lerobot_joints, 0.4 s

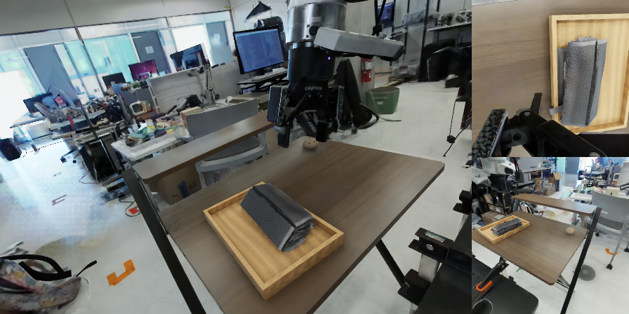R joints -23 25 31 -127 1 152 11, 553 123 170, 3 24 -97, 11 96 24, 89. Camera 279 424 348, 80 -45 -40, -56 -80 -21
{"j1.pos": -23.1, "j2.pos": 24.6, "j3.pos": 31.4, "j4.pos": -127.4, "j5.pos": 1.4, "j6.pos": 152.1, "j7.pos": 11.3, "grip.pos": 100}

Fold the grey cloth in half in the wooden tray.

{"done": true}
